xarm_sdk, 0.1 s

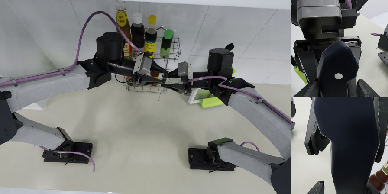R 216 -81 282, 6 98 -20, 94 1 33, 32. L 204 -62 324, -15 -98 -12, -93 18 -32, 33. Camera -110 -12 716, 51 0 -86, 4 -100 3
right.set_servo_cartesian([216.3, -80.8, 282.4, 121.7, -67.4, 146.8])
right.set_gripper_position(307)
left.set_servo_cartesian([203.6, -62.4, 323.9, -110.1, -69.8, -169.5])
left.set_gripper_position(317)

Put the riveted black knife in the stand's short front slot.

right.set_servo_cartesian([216.0, -81.2, 279.1, 124.3, -67.7, 143.8])
right.set_gripper_position(0)
left.set_servo_cartesian([202.4, -62.0, 325.6, -108.7, -69.6, -171.4])
left.set_gripper_position(1)
